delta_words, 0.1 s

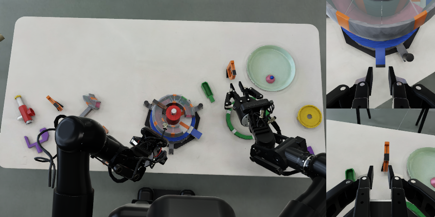R 260 1238 348, -18 51 84, 98 0 21, 28. L -33 1256 137, 19 94 28, 83 0 -55, 27. Camera 1358, 0 98 21, 100 0 0

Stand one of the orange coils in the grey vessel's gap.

R right 2 down 8 away 10 cw 1 close 1 L right 0 close 1
